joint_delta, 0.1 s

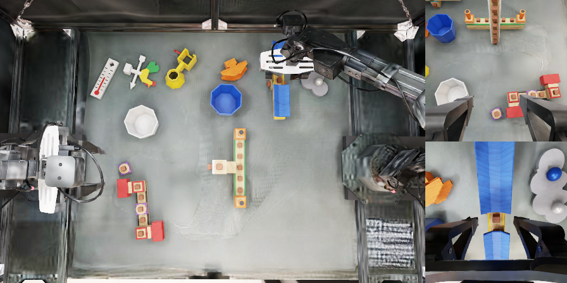R joints -43 12 17 0 60 47, 254 -187 73, 0 0 -100, -1 -100 0, 55. L joints -5 -48 39 4 63 -6, -6 236 270, 0 -58 -81, -100 0 0, 55. Camera -8 10 864, 10 -1 -100, 1 -100 1

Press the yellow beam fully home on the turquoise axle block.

R500522519498457498501 L500500500500500500501
